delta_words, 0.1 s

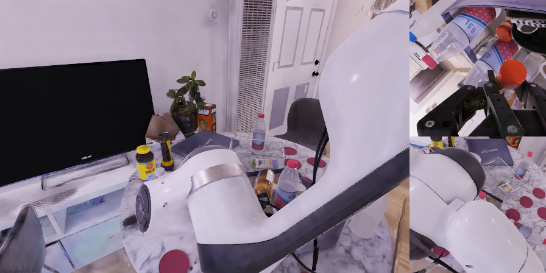R 142 404 381, 70 52 49, -70 64 32, 27. Camera 600, -1 46 89, 100 2 0

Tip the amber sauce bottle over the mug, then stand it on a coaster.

R left 14 down 24 near 53 tipaway 5 ccw 9 tipright 14 close 27
